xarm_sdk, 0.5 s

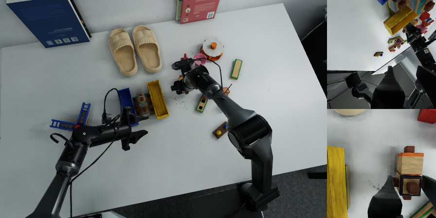R 466 -155 30, 23 2 -97, 10 -100 0, 53. L 300 42 180, 18 -78 -60, 80 -24 55, 47. Camera 118 13 930, 29 -6 -96, -19 -98 0
right.set_servo_cartesian([466.3, -155.4, 30.5, 179.7, -13.1, 5.7])
right.set_gripper_position(454)
left.set_servo_cartesian([300.5, 42.0, 180.3, 137.3, 35.6, 45.3])
left.set_gripper_position(398)

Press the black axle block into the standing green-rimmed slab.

right.set_servo_cartesian([471.0, -153.7, 53.5, 180.1, -14.9, 5.7])
right.set_gripper_position(341)
left.set_servo_cartesian([300.4, 41.8, 180.1, 137.4, 35.7, 45.4])
left.set_gripper_position(403)
